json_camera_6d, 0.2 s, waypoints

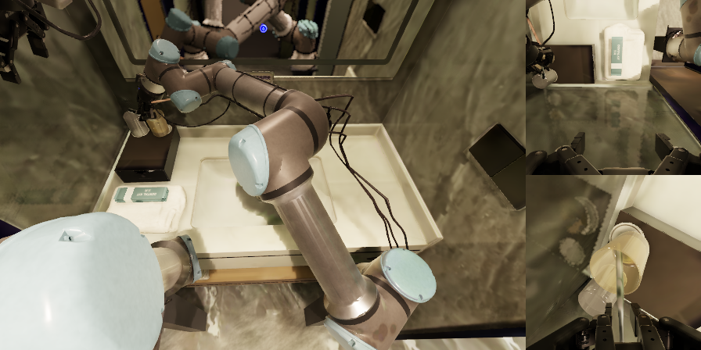R -454 -224 846, -60 40 70, 39 90 -18, 26. L -439 -200 422, -39 56 73, 5 80 -59, 88. Camera 751, 2 -60 -80
{"right": {"position": [-0.454, -0.224, 0.846], "rotation": [0.703, -0.163, 0.693, 0.388, 0.904, -0.180], "gripper": 0.026}, "left": {"position": [-0.439, -0.200, 0.422], "rotation": [0.919, 0.198, 0.342, 0.048, 0.803, -0.594], "gripper": 0.088}}

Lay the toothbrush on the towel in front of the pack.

{"right": {"position": [-0.454, -0.224, 0.846], "rotation": [0.702, -0.162, 0.693, 0.388, 0.903, -0.182], "gripper": 0.023}, "left": {"position": [-0.439, -0.200, 0.422], "rotation": [0.918, 0.197, 0.343, 0.050, 0.802, -0.595], "gripper": 0.088}}
